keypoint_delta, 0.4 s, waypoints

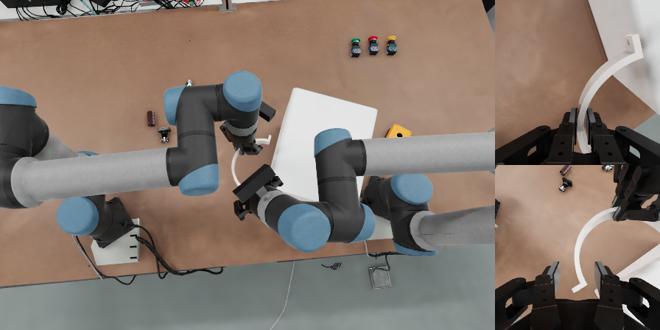R -4 738 147, -35 85 40, 75 0 66, 38. L -26 786 278, -5 100 -7, 80 0 -60, 10. Camera 1142, -1 96 28, 100 1 0

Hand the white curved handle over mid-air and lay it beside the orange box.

R475542521510501508507501498 L500500500493500506508500494
